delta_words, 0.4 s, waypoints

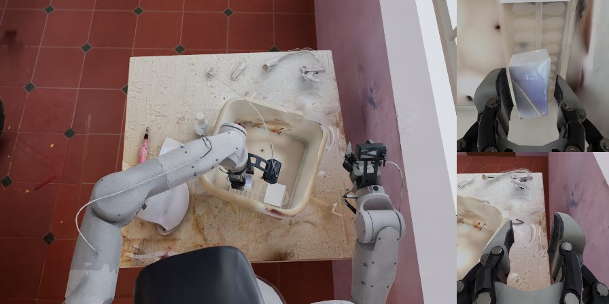R 351 986 403, -2 23 97, 100 0 3, 41. L 37 1144 346, 19 98 -11, -28 -5 -96, 51. Camera 1206, -1 93 36, 100 1 0

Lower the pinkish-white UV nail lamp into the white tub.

R right 0 tipaway 0 close 1 L up 69 near 2 tipaway 0 open 2
